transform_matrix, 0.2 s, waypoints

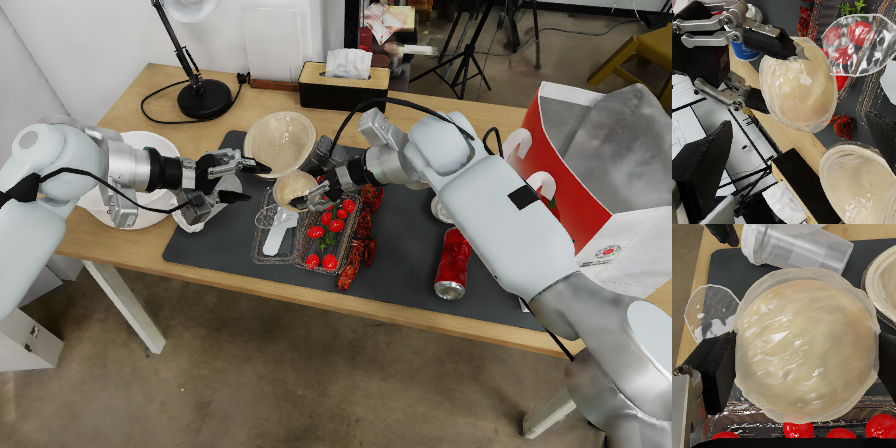R 637 157 143, 7 81 -59, 100 -8 0, 71. L 601 210 191, 49 -70 -53, -14 53 -84, 78. Camera 136 -28 753, 58 12 -80, 20 -98 0
right matrix: 0.052 0.996 0.066 0.637 0.585 -0.084 0.807 0.157 0.810 -0.003 -0.587 0.143; gripper: 0.071
left matrix: -0.863 -0.139 0.485 0.601 -0.479 0.531 -0.699 0.210 -0.160 -0.836 -0.525 0.191; gripper: 0.078

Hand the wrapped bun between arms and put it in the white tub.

right matrix: 0.049 0.997 0.056 0.638 0.583 -0.074 0.809 0.164 0.811 -0.007 -0.585 0.147; gripper: 0.070
left matrix: -0.863 -0.139 0.485 0.600 -0.479 0.530 -0.700 0.209 -0.160 -0.836 -0.524 0.191
